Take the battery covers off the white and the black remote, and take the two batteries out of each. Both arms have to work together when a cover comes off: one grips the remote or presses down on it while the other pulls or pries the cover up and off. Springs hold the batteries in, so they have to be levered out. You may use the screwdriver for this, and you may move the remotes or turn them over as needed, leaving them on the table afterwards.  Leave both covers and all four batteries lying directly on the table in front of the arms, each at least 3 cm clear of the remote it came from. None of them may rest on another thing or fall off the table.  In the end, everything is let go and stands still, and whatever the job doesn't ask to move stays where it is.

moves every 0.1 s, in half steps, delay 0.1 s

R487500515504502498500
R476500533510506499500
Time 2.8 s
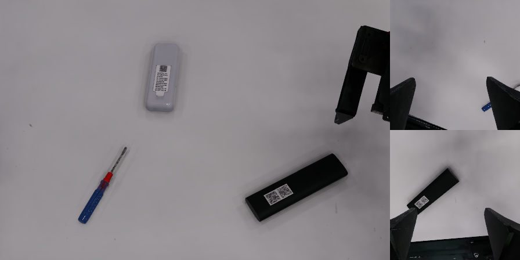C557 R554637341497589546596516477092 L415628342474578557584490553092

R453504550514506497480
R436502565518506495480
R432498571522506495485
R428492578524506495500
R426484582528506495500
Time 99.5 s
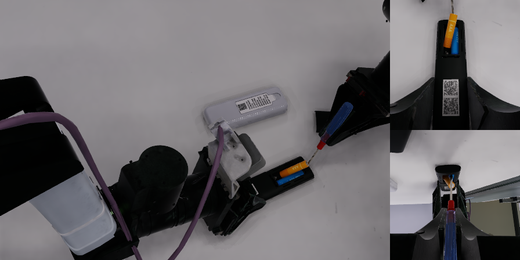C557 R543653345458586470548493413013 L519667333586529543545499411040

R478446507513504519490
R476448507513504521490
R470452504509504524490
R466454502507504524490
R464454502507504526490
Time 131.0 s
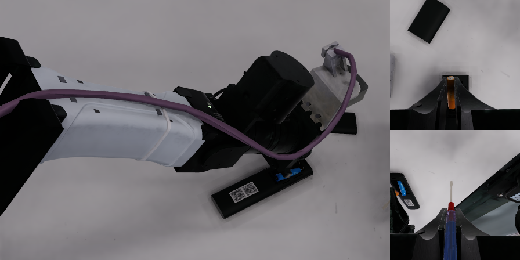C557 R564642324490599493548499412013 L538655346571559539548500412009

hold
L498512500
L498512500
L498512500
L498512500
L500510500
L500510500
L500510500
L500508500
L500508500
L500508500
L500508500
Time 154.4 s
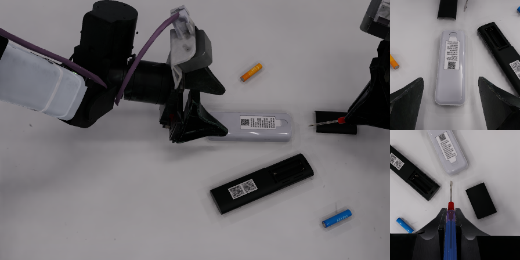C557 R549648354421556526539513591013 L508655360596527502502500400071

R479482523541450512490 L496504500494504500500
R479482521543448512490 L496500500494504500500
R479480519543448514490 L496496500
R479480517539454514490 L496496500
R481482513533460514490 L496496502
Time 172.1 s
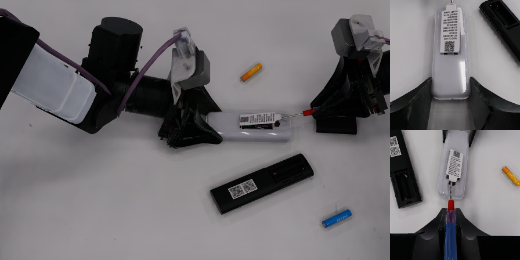C557 R540656361410542495491492599013 L507666361596529498498498400046

R494484496506496500490
R494486498506496500490
R494488498506496500490
R494488498506496500490
R496488498506496500490
R494490498504496500490
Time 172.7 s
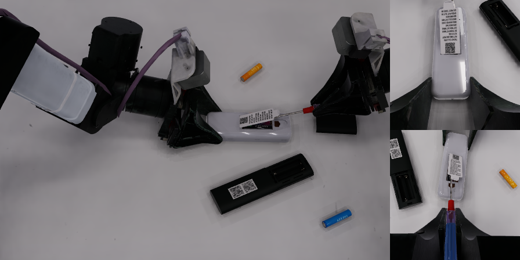C557 R539654361410542495490490599013 L507666361596529498498498400046

R494492496
R494492496
R494492496
R496492498
R496494498
R498496500
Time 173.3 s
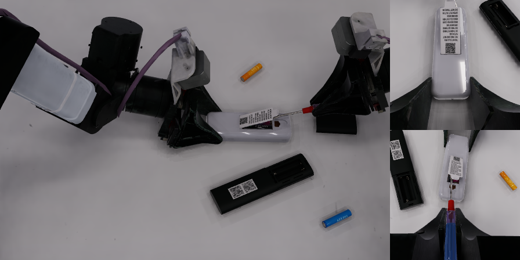C557 R539654360410542494489490599013 L507666361596529498498498400046

R500496502
R500496504
R500498504
R500498504
R500498504
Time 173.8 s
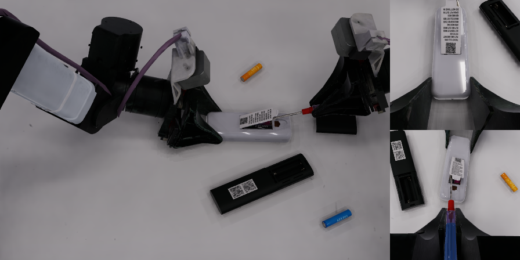C557 R539654360410542494489490599013 L507666361596529498498498400046

R500498504
R500498506
R500498504
R500498504
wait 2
R502502502
R502506502
R504512502496502500490
R508518502494504500490
R510524503492504500490
R512532503488506499490 L498504500
R514536501486506499490 L498504500
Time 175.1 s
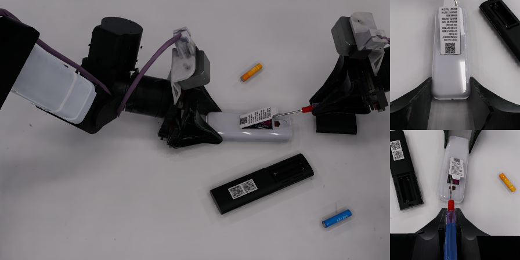C557 R539653361410542494489489599013 L507666361596529498498498400046

R516542499484506499490
R520538497484508499490
R524534497486510499490
R530528496486512499490
R530526492488512499490
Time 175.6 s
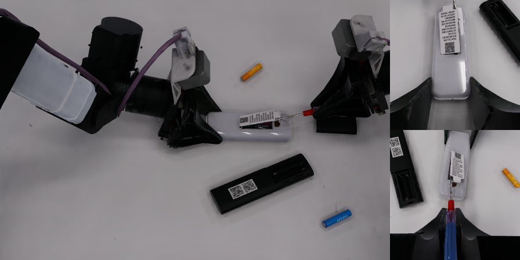C557 R540656361409542495491492599013 L507666361596529498498498400046

R531524488486512499490
R529524482486512499490
R529516480488512499490
R529510476490512499490
R525504479494512500490 L500500500
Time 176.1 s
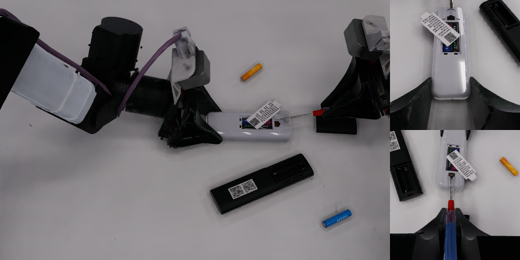C557 R544657361409542499496494600013 L507666361596529498498498400046

R523502481496510500490 L500496500
R515500481492508500490 L500494500500500502530
R513500479486508499490 L500492500500500502530
R511494479478510497490 L500492500500500500524
R511488477470514496490 L500490502
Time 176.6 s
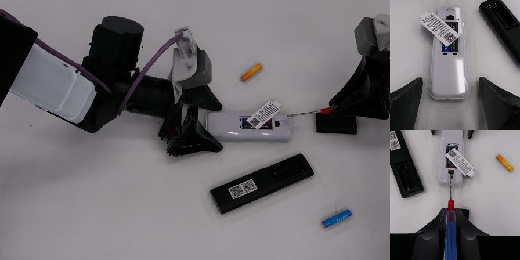C557 R546654360409542502499492600013 L507666360595530498499496400075

R513490479458518492490 L500486500
R517494483449522487490 L500482498500502500500
R519498487443526483490 L500466500
R519504485439528481490 L502450502504502496500
R517508483437530481490 L506436504508504496500
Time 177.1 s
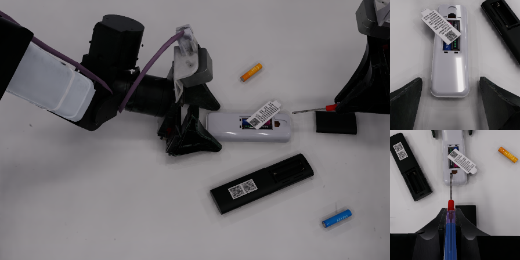C557 R548650359412547503510513599013 L505666360594534500502494400075

R515508483437530481490 L510424509512504495500
R513510483439530481490 L521420513516504501500
R513510483439530479490 L535416522522504505500
R513514483439532479490 L555420515521510511495
R513514485439534479490 L572428502519516515495
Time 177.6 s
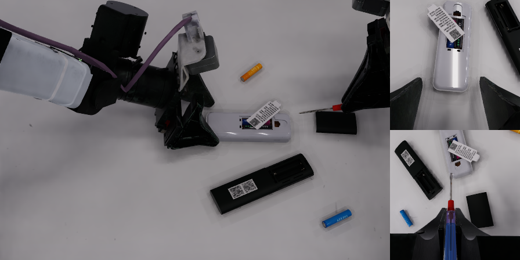C557 R549648358417555502527537589013 L506662362590544503508491401074

R513516487439534479490 L572444502519512525490
R513516487439536479490 L566458509518506533490
R513518487441536479490 L557470511514504533491
R513520487441538479490 L554480509510504531500
R513520487441538477490 L542498500505508520490
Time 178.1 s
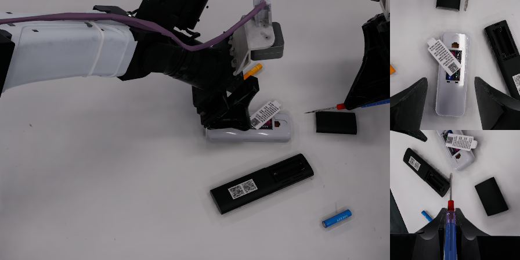C557 R550646357423563502547555569013 L518654362578563504508497400061

R513520489443540477490 L532508496501510514495
R513520489443540477490 L526504497504512500490
R515520489445542477490 L530494506507512490490
R515520491447542477490 L531484512511512485495
R514520493447542477490 L533480514511514483494
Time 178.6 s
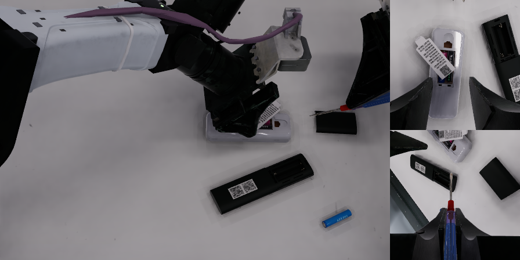C557 R551645356429571501565564542013 L518659359569572502509494401045

R512520493449544477490 L533480514511514483500
R514520493449544475490 L533480514511514483500
R515520491451546475490 L535476514513514481500
R514518493453546475490 L537474516513514481500
R514518495453548475490 L537472516513512479500
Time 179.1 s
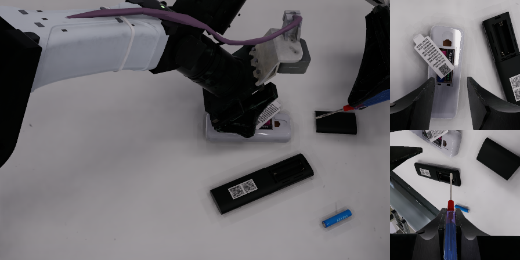C557 R552644356437578500577563510013 L518660358568573501509493401043

R514516495455548476490 L537472516511512481500
R514514497457548476490 L535472514511510481500
R514514497459550476490 L529474512509508482500
R514514495459550474490 L520482507507506488500
R516512497461550474490 L510490505502502492500
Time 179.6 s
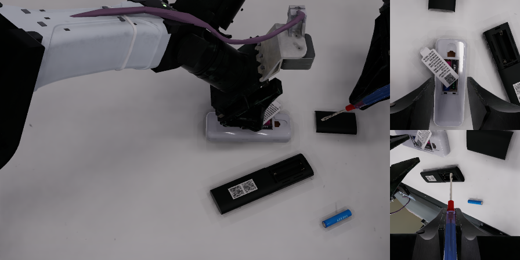C557 R552644355445583498581553476013 L522657360574568501503498400043

R516510497463552474490 L504496500
R516508497465552474490
R516506497467554474490
R516504495469554472490 L496504498
R518502495473554473490 L494504498
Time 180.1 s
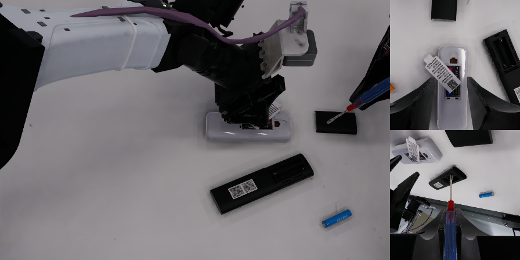C557 R553644356454588497575538446013 L523656361575566501502499400043

R518502493473554473490 L494504498
R518506493473556475490 L496504498
R519510491471556474490 L496504498
R519512489471556474490 L496504498
R519514487471558474490 L496504498
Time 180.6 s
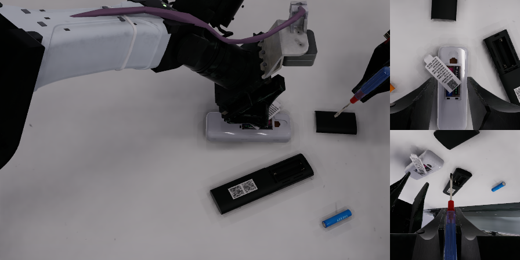C557 R553641357463593500559524423013 L523656361575566501502499400043

R519514485473558475490 L496504498
R521516483473560475490 L496504498
R521518481473560475490 L496504498
R523520483475560475490 L496504498
R523520483475560475490 L496504498
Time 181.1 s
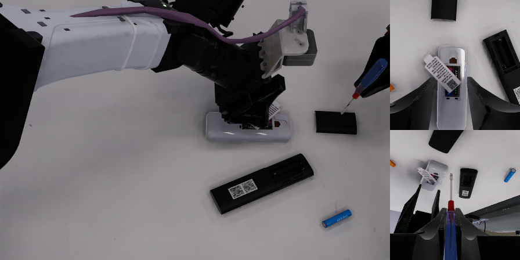C557 R554639357471596501533511406013 L523656361575566501503498400043

R523520485477560475490 L496504498
R523520483479556475490 L496504498
R523520483481554477490 L496504498
R521522481483540479490 L496504500
R519522483485530483490 L496502500
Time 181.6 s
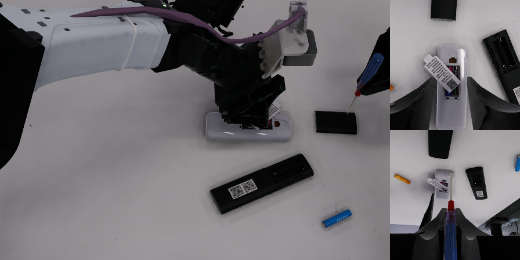C557 R554638357479598502506504400013 L523656361575566501503498400043

R519524483487518485490
R519526483489512487490
R519526483489508487490
R519526483491506487490
R517526485491506487490
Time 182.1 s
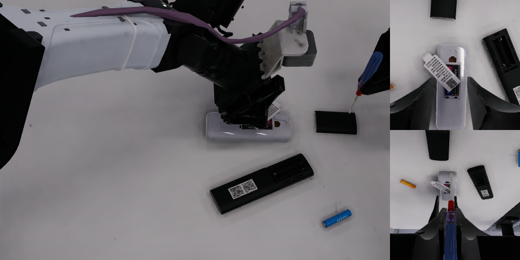C557 R555639357481598502500502400013 L523656361575566501503498400043

R515522487491504489490
R510514493494502494490
R506506496
R504506498
R502504498
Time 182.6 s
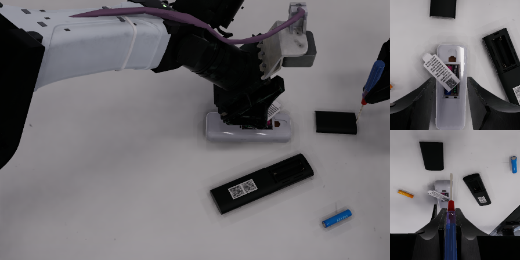C557 R556641355486599499498499400013 L523657360575567501503498400043

hold
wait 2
L502496508502490500500
L503492516502480500500
L505488522502464498500
L510474533504452496500
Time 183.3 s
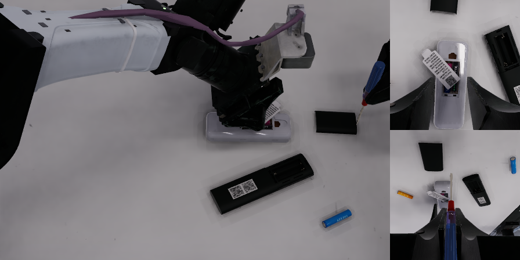C557 R556641355486599499498498400013 L521659361572569504510496401043

L514462533508444492500
L520448537511440491500
L520444539513438489500
L520448543513436487500
L514460541513436489500
